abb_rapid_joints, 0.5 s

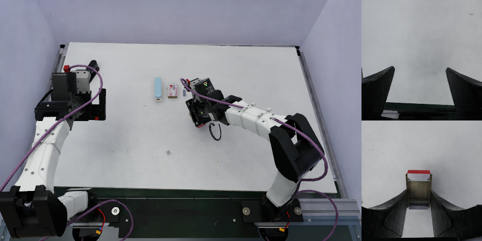R joints 36 99 65 -19 1 7, 338 -66 71, 50 32 -80, 50 -87 -4, 39. L joints 1 67 60 -43 1 1, 294 315 175, 64 1 -77, 1 -100 0, 94. Camera -175 12 948, 49 -1 -87, 0 -100 1
T_ROB_R: MoveAbsJ [35.8,99.4,64.8,-18.6,1.4,6.6], vmax, fine, tool0;
T_ROB_R: g_MoveTo 38.9;
T_ROB_L: MoveAbsJ [1.3,67.0,59.6,-43.1,1.5,0.5], vmax, fine, tool0;
T_ROB_L: g_MoveTo 94.1;

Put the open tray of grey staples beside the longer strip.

T_ROB_R: MoveAbsJ [31.6,112.8,83.8,-25.7,5.5,13.6], vmax, fine, tool0;
T_ROB_R: g_MoveTo 32.8;
